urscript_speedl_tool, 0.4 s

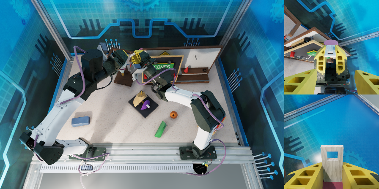R -38 581 561, -66 -41 63, 52 -85 -1, 21. L -91 539 494, 54 29 79, 52 -85 -4, 49. Camera 961, -1 87 50, 100 1 0

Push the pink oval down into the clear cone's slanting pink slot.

speedl(in_tool([0.000, 0.000, 0.000, 0.00, 0.00, 0.00]), a=5) # right
rq_move(212) # right
speedl(in_tool([-0.004, -0.007, 0.063, 0.03, -0.02, 0.00]), a=5) # left
rq_move(124) # left
